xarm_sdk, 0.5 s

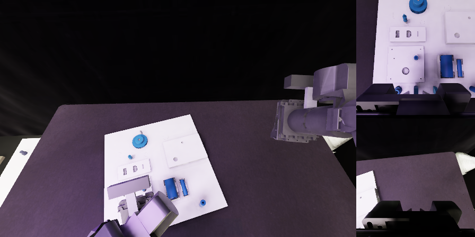R 362 -315 169, 56 -11 -82, -18 -98 1, 21. L 180 81 42, 42 9 -90, 20 -98 0, 34. Camera 166 -20 565, 58 -2 -81, -7 -100 -3
right.set_servo_cartesian([361.6, -314.6, 169.0, 179.6, -34.9, -10.2])
right.set_gripper_position(244)
left.set_servo_cartesian([180.1, 80.8, 42.4, -179.8, -25.5, 11.7])
left.set_gripper_position(390)

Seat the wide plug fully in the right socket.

right.set_servo_cartesian([361.7, -314.4, 169.2, 179.6, -34.9, -10.2])
right.set_gripper_position(240)
left.set_servo_cartesian([183.8, 81.2, 34.0, -180.1, -25.3, 11.7])
left.set_gripper_position(394)
